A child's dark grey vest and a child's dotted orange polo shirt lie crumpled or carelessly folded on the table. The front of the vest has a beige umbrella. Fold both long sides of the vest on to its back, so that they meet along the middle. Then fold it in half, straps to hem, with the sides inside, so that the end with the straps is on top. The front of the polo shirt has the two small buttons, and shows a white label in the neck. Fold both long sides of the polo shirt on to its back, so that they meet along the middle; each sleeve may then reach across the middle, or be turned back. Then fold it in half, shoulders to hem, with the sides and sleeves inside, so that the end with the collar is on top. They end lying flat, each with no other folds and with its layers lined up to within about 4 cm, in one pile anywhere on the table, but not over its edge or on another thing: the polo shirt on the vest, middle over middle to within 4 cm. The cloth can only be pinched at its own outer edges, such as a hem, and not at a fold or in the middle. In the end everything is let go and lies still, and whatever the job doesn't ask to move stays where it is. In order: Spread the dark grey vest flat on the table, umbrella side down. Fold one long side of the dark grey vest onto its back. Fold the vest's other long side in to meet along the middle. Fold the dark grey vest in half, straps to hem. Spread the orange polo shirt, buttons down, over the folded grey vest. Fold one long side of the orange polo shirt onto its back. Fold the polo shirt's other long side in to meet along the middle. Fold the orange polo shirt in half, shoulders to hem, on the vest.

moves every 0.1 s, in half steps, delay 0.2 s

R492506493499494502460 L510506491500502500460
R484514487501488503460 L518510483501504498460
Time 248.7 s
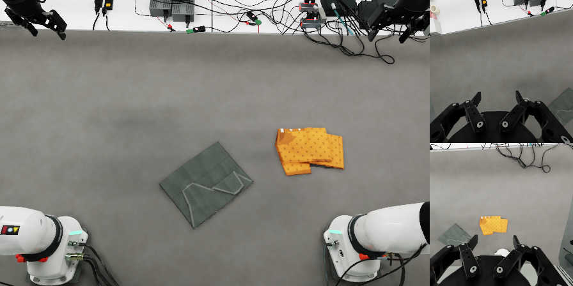C568 R629648386499599489600500495089e633590276 L372667403499600507599502487089e371591278

R466528471500476504461 L538522466499508497460
R450540458501466507476 L555528449502512496476
R452534459503468508491 L553522450502512494492
R446536448504466510500 L558520437503512493500
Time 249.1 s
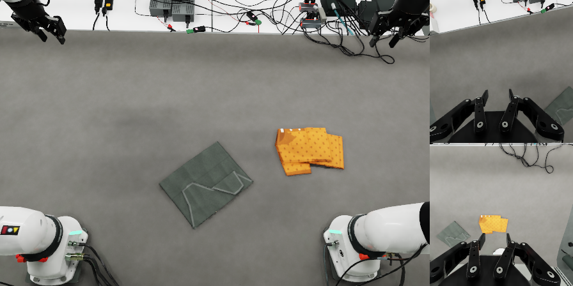C568 R626651385500599487600501504049e633590275 L375671401499600505599501484049e371590277

R442536440505462513500 L561518430503514493500
R447532444505466513500 L552514435505512493500
R444536441505464513500 L558518431505514493500
R441540439505462513500 L562522428506514491500
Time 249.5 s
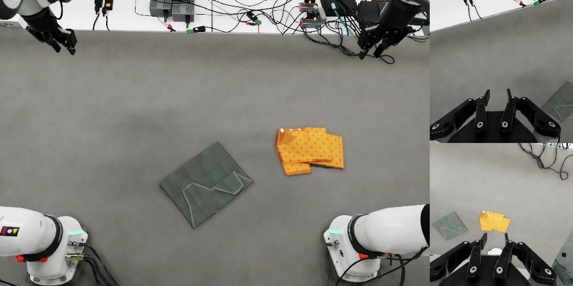C568 R619657379499599486598504522049e633589270 L384676394501600504598500479049e372589273

R446534446505466513500 L552518435504514491500
R443538444505464513500 L556522432503514493500
R440540441505462513500 L559522429503514493500
R448534448505466513500 L553518438503514493500
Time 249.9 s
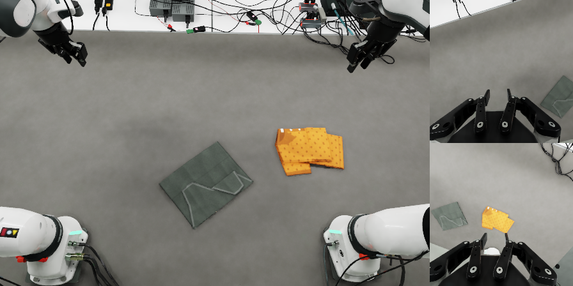C568 R612663373498599486592508538049e633588265 L391681387504600504596498474049e373588267

R445536445505464513500 L558520433506514491500
R442538442505462515500 L558522431506514491500
R448532448505466513500 L551516439506512491500
R445536445505464513500 L555518434503514493500
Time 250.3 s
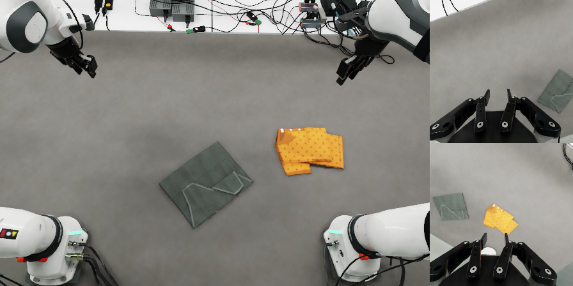C568 R605670366496599485583512555049e633588260 L400686379506600504595496468049e373588262

R442538442507462514500 L558520431504514491500
R448532448507466514500 L551516439503514493500
R445534445507464514500 L554520436505514493500
R442536442507462516500 L556520432506514491500
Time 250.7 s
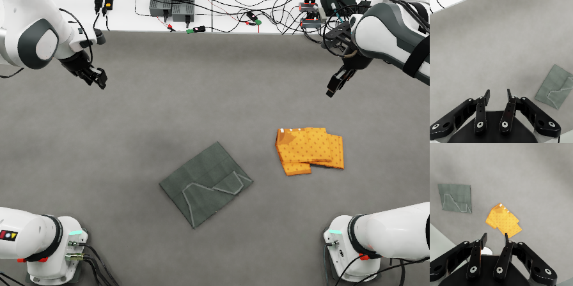C568 R598677360495599485571515569049e633588257 L408691371508600503592493463049e373587258

R448530448507466514500 L550516441506512491500
R446534446507464516500 L552518435506514491500
R443536444507462516500 L555520434504514491500
R449530449507468514500 L548514440503512493500
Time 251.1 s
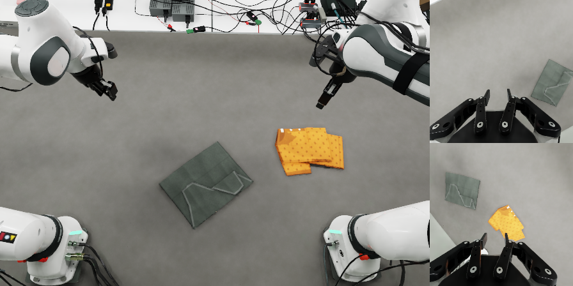C568 R591683354493599484556517581049e634588254 L416695364511599502590491457049e373587255

R446532446507466514500 L552518437505514493500
R443534444508462516500 L554520436506514491500
R449528449507466516500 L549516442506512491500
R448532447507466516500 L551518439504514491500
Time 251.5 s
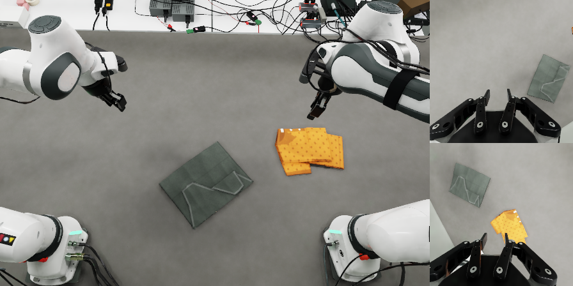C568 R583689348491598484539518590049e634588252 L424700357513599501587489452049e374587253

R445534445507464516500 L552518435503514493500
R451528452507468514500 L547514443505512493500
R446532448507466514500 L550516441505512493500
R443534444508462516500 L553518438506514491500
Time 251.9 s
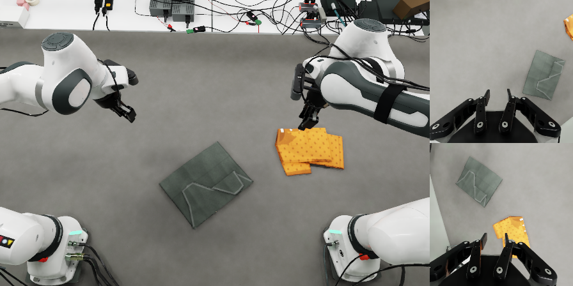C568 R577695342490598483524519595049e635588252 L431705350515599500584487447049e374587252

R449528451507466516500 L547514443504512491500
R448532448507466516500 L550518441504512491500
R446536448508464516500 L551520439503514493500
R452530454507468514500 L545518447505512493500
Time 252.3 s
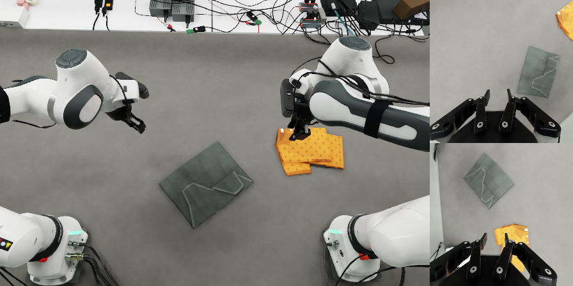C568 R569701335488598483503518598049e635588251 L440709341517598499580485442049e374588251

R447536450507466514500 L550522445505514493500
R443540449508462516500 L556526443503514493500
R446534457507468516500 L548524451503512493500
R445540454507466514500 L553528448501512492500
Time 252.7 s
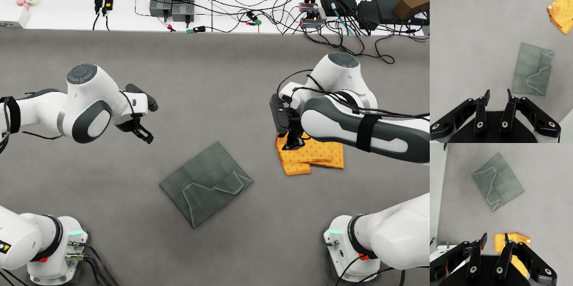C568 R562707328486598483484514598049e635588251 L447713333519598499576484437049e375588250

R441544454505464513500 L559534446501514492500
R445540460505468513500 L553532455500512494500
R442546457505466513500 L557536450500514494500
R442548457505464513500 L559538451499514493500
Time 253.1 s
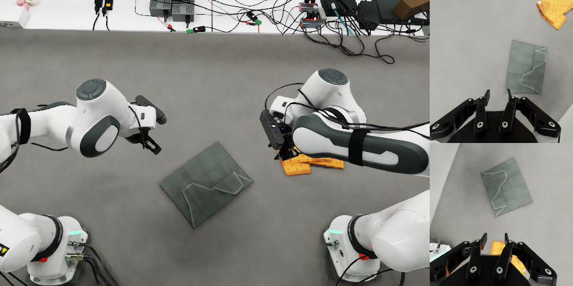C568 R555713321484597484466510594049e634588253 L455717325522598499572483433049e376588251

R446542458504466512500 L555534455499512493500
R449540462504470512500 L552532458500510494500
R455534467502474512500 L545528464500510494500
R459528473503478510500 L539524468500508494500
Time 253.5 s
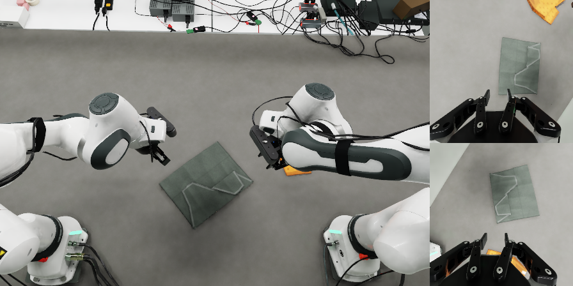C568 R549719315483597483450506586049e631588256 L462722318523597497568481429049e379588254

R467524476503482510500 L535520473500508494500
R469518481503486508500 L528516479500506496500
R474514483503488508500 L524512484500506496500
R477512486501490507500 L523508486500504496500
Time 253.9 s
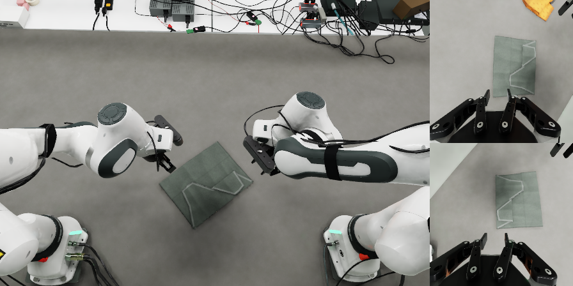C568 R545723312482597482441504581049e628588259 L467725314524597496565481427049e381588256

R477512486501492507500 L524508488500504496500
R477512486501492507500 L525506486500504496500
R477512486501492507500 L527508487500504496500
R479510487501492507500 L524506488500504496500
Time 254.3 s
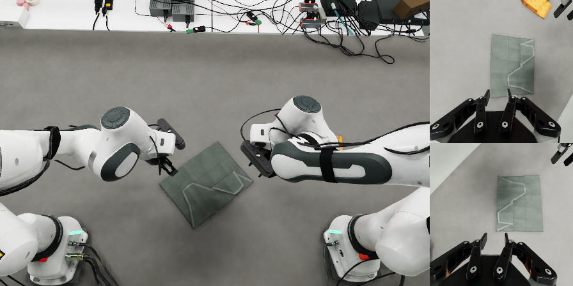C568 R543724311481597482438503578049e627588260 L468726312524597496564480426049e382588257

R482506491502496505500 L523504492
R486504492 L519502497
R487502495 L516500498
R489502495 L515498500
